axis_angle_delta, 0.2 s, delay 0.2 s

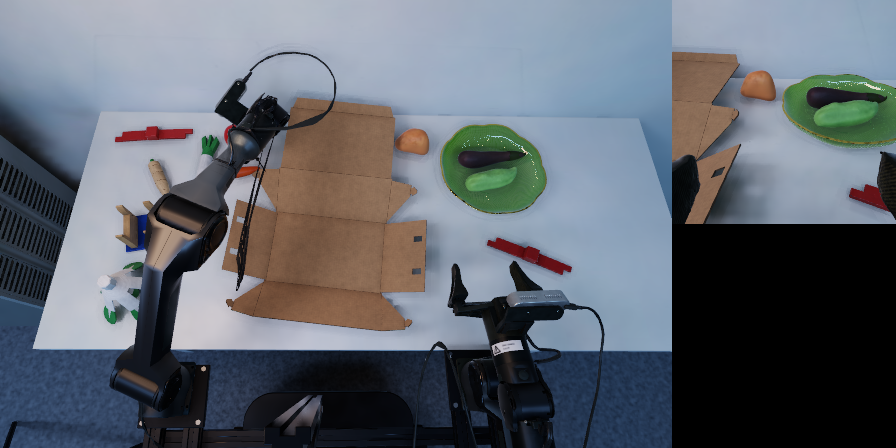R 181 -288 166, 97 4 -25, 4 -100 0, 100. L 524 184 64, 35 35 -87, -84 53 -13, 70. Camera -2 -2 863, 36 -2 -93, -1 -100 2

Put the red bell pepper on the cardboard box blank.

right position: 0.0 0.0 0.0
left position: -0.1 -0.1 0.2; rotation: -0.37 0.47 -0.80 0.6; gripper: 3.0
